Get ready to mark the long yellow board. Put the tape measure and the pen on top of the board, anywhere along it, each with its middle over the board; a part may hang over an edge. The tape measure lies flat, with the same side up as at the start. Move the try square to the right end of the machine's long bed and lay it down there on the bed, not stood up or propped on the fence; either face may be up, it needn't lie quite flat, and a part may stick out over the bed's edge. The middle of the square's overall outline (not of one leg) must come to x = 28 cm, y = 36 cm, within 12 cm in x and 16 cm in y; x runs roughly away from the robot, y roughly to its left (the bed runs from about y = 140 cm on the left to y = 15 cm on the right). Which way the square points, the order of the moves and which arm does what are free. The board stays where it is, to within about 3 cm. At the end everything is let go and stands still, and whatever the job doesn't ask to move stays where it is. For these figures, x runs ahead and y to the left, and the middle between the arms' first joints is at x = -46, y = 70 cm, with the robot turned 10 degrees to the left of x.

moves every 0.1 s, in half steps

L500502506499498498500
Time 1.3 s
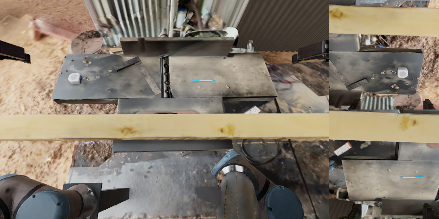C564 R602581333497588548400499496087 L399582330500587549400501497087

L500508521496490495500
L502520546493478492500
L501536577487464485500
L498554607483450480500
L492578636480434475500
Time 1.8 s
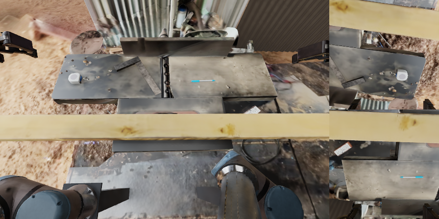C564 R602581333497588548400499496087 L399586338498590545402506484087

L485606662477422472500
L474636680473410468500
L463668690471400467500
L467638649476422476500
L456662648476416476500
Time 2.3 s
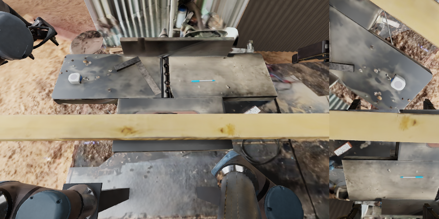C564 R602581333497588548400499496087 L396605363496595530420515442087

L445686645474412477500
L431720647472402477500
L441682615478422482500
L433702607478420484500
L429714593478418484500
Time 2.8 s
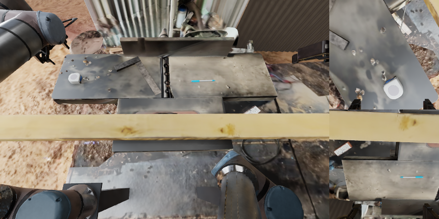C564 R602581333497588548400499496087 L387633383496599516454512412087

L422732585476416484500
L436684564482434489500
L436682551482436491500
L443668539483442493500
L448654529486448494500
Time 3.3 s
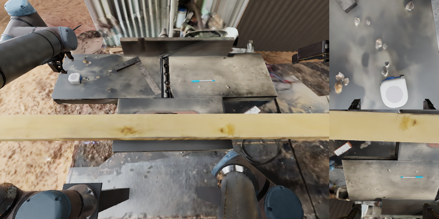C564 R602581333497588548400499496087 L378662392498600505489504401087

L458624521488458495500
L471584513492472496500
L482550508495484497500
L491526505497492499500
L495514504
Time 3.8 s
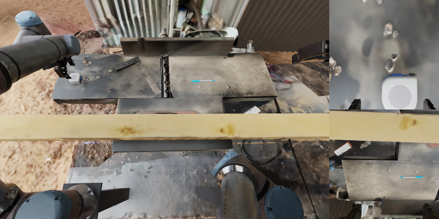C564 R602581333497588548400499496087 L373675394500600500503500400087

L497506503
L499504503
hold
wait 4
L501504489
L500510481500498500500
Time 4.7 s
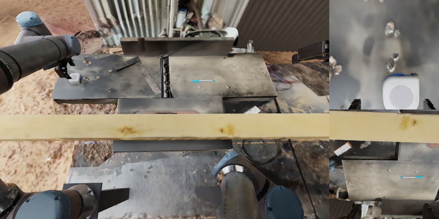C564 R602581333497588548400499496087 L373676395500600500504500400087

L500518475500496500500
L501522470
L500526475
L501532477
L501532483
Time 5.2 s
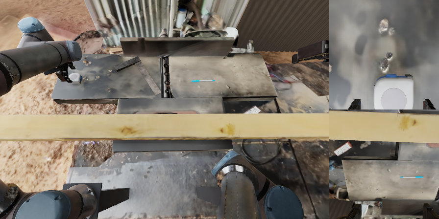C564 R602581333497588548400499496087 L373679391500600500506500400087

L501534489
L500532492
L500530494
L501520496500498500460
L499512496500498500460
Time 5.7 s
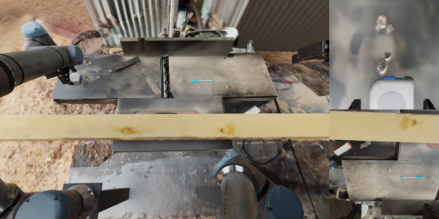C564 R602581333497588548400499496087 L373683390500600500506500400087

L499506496500498500460
L499504496
L501502496499500498460
L501498496499500498460
L501466491497500499460
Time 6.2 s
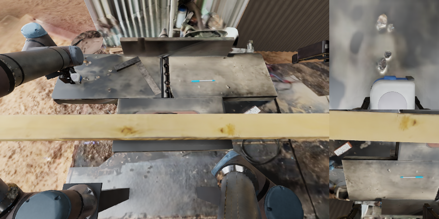C564 R602581333497588548400499496087 L373683390500600501507501400060

L500436487497500499460
L501410470
L501392458
L500400454
L502416451
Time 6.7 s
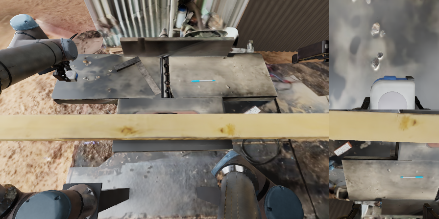C564 R602581333497588548400499496087 L373672386500600500507500400060

L500438460
L501456470
L500472481
L501484489
L500490494
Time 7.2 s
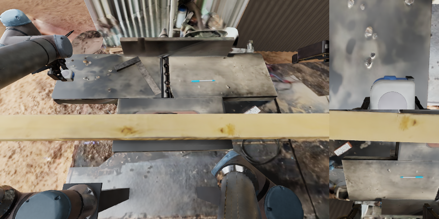C564 R602581333497588548400499496087 L373666382500600500507500400060

L501494496
L501496497
hold
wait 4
L500500487
L500498452
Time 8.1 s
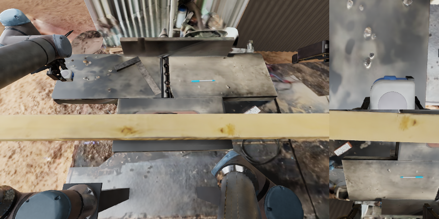C564 R602581333497588548400499496087 L373665381500600499507499400060

L500496399
L498496339
L500504284
L499514243
L500516291
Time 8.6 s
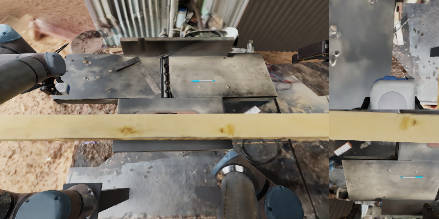C564 R602581333497588548400499496087 L374665357500600499506499400060

L503528281
L505536287
L505542295
L506538331
L503528382
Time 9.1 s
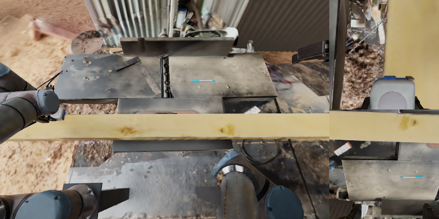C564 R602581333497588548400499496087 L374670326500600499506499400060

L501518430
L499510465
L499504484
L500502492
hold
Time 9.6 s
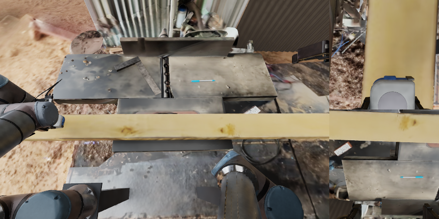C564 R602581333497588548400499496087 L374671319500600500506500400060

hold
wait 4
L499508503501500502490
L499514504
L499518503
L501520502
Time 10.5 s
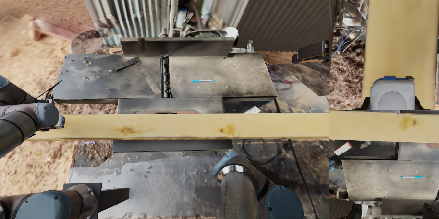C564 R602581333497588548400499496087 L374672320500600500507500400060

L501516502500502500528
L500514500500502500528
L500510500500502500528
L502506499500500500528
L502476499500500500522
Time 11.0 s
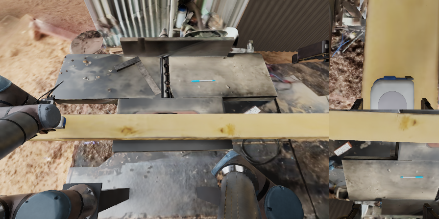C564 R602581333497588548400499496087 L374674320500600500506501400085

L501446497500500500506
L501416497
L501394502
L501400502500500500478
L500410500500500500478
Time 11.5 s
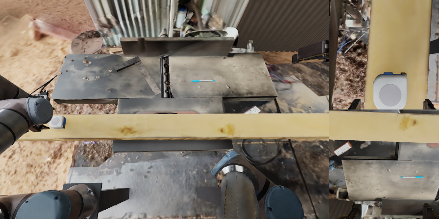C564 R602581333497588548400499496087 L374663320500600500506500400088

L502434499500500500478
L502452499
L502470499500500500494
L501482502
L501488502
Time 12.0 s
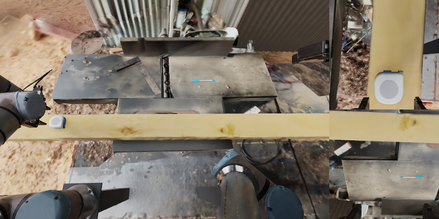C564 R602581333497588548400499496087 L374656319500600500506500400066

L501494502
L501496502
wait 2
R502504506499498498500
R504512520497488497500
R509528543491476492500
R512550574486460490500
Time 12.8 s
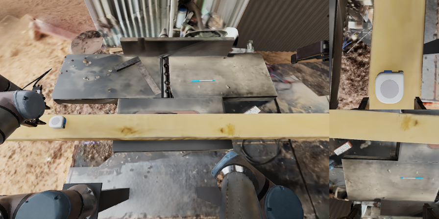C564 R603583335496588547400500491087 L374656320500600500506500400066

R510574606483444484500
R502606635479428479500
R485638662476414476500
R465674683473402473500
R464644645478420477500
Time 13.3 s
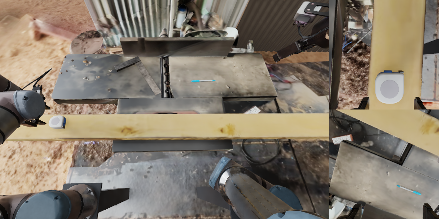C564 R603599356490594534411507455087 L374656320500600500506500400066

R440670651478414476500
R415698652478408476500
R426664619481426481500
R402696623481416479500
R379722617479412479500
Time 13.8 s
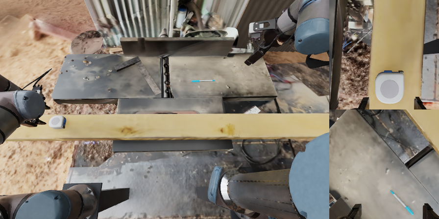C564 R592625376490598519439509421087 L374656320500600500506500400066

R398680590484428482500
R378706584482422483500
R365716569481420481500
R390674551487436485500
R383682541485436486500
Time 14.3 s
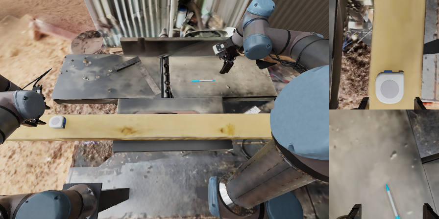C564 R575655389494600506475505403087 L374656320500600500506500400066

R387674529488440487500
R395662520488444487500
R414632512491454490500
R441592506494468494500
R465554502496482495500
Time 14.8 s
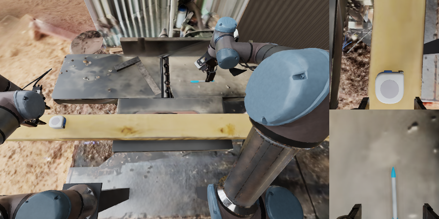C564 R561677392499600500501500400087 L374656320500600500506500400066

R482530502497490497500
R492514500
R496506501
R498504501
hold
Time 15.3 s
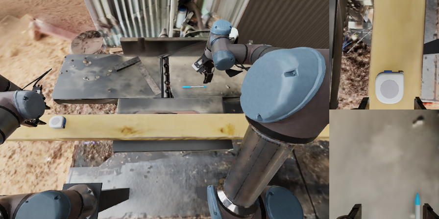C564 R559679392500600499504499400087 L374656320500600500506500400066

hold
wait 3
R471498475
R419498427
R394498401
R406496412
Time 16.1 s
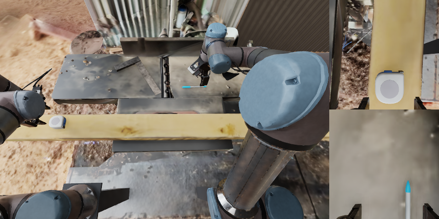C564 R552680386500600499504499400087 L374656320500600500506500400066

R434498437
R461498464
R481498481
R491498490
R494498495
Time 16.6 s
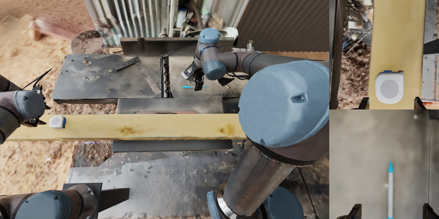C564 R546680380501600499504499400087 L374656320500600500506500400066

hold
hold
hold
hold
hold
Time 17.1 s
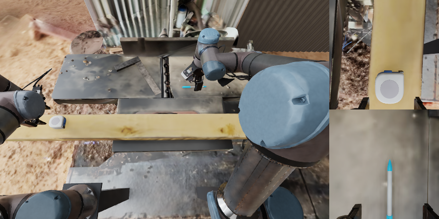C564 R545679379500600499504499400087 L374656320500600500506500400066

R503502501500498500460
R503504501501498502460
R503506501501498502460
R503508501
R502510499500498500460
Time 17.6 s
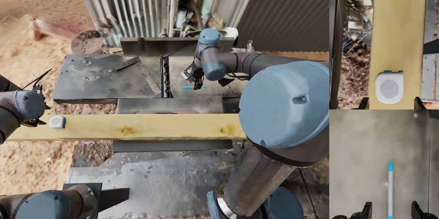C564 R546680380500600499504499400053 L374656320500600500506500400066

R502512499500500500473
R504512499500500500486
R503510497500500500486
R503510497500500500495
R501510497
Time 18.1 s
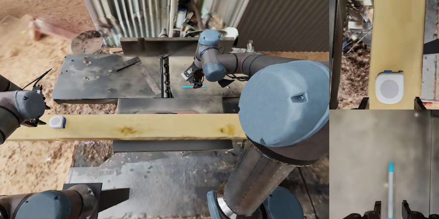C564 R546681380500600500504500400033 L374656320500600500506500400066

R502510499
R502512499
R502512499
R502512499
R501512497
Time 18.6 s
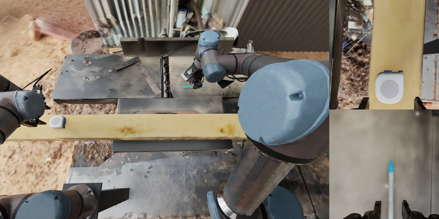C564 R546682380500600500504500400033 L374656320500600500506500400066

R501510497
R501510497
R501510497
R502510499
R502512499
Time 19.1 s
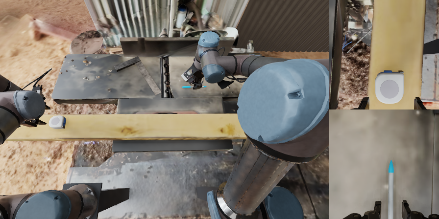C564 R546683380500600500504500400033 L374656320500600500506500400066

R502512499
R501512497
R501512497
R499512498
R499510498
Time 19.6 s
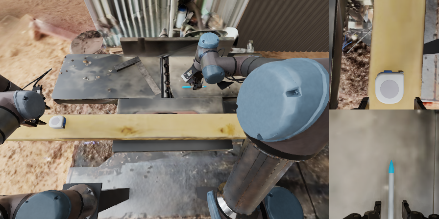C564 R546684380500600500504500400033 L374656320500600500506500400066

R499510498
R499510498
R499508498
R499510498
R501510497
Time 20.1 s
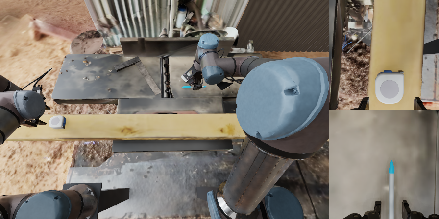C564 R546685380500600500504500400033 L374656320500600500506500400066

R501510497
R501510497
R499510498
R500508500
R500510500
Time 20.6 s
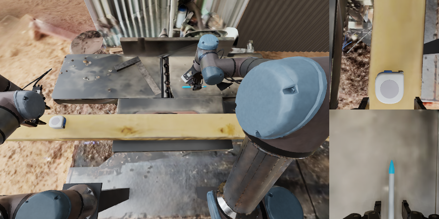C564 R546686380500600500504500400033 L374656320500600500506500400066

R500500500
hold
R499498498
R499496498
hold
R502496499500500500467
R502496499500500500467
R502498499500500500467
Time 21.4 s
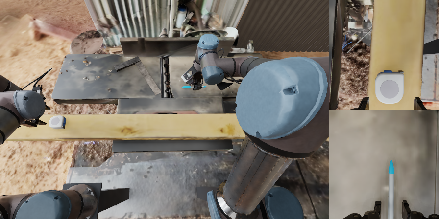C564 R546685379500600500504500400027 L374656320500600500506500400066

hold
R502500499500500500479
R502500499500500500491
R503470497500500500491
R505442496500500500491
R518416484
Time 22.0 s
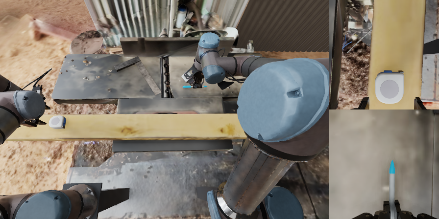C564 R547683379500600499504499400009 L374656320500600500506500400066

R530400474
R533410471
R532422469
R523446474
R517462480
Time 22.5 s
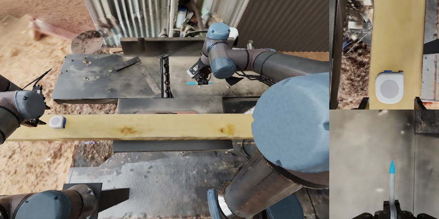C564 R551670375500600500504500400009 L374656320500600500506500400066

R511478488
R506488494
R503494497
hold
hold
